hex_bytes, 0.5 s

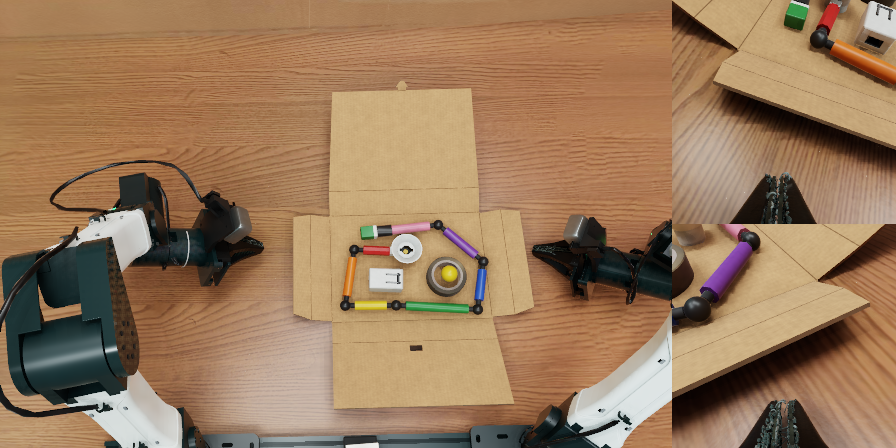R 324 883 288, -81 44 39, 44 2 90, 0. L -135 849 285, 83 53 17, 29 -17 -94, 0. Camera 895, -1 93 36, 100 1 0

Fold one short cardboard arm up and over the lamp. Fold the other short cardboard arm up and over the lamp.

7F3804801800800800FFF78680F8D38228C5991FF0
